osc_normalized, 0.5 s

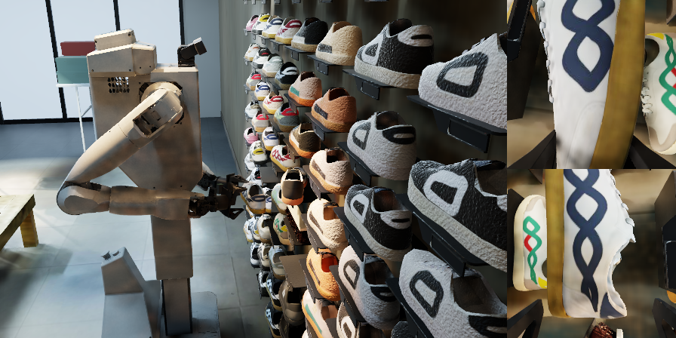R 290 -108 215, 85 50 -16, 18 -1 98, 89. L 335 82 185, 79 -61 3, -7 -14 -99, 47. Camera 70 -1746 949, 15 93 -34, 99 -16 0

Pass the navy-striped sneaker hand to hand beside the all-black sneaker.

[-0.010, 0.041, -0.030, 0.003, -0.001, 0.009, -1.00, 0.000, 0.000, 0.000, 0.000, 0.000, 0.000, 0.86]
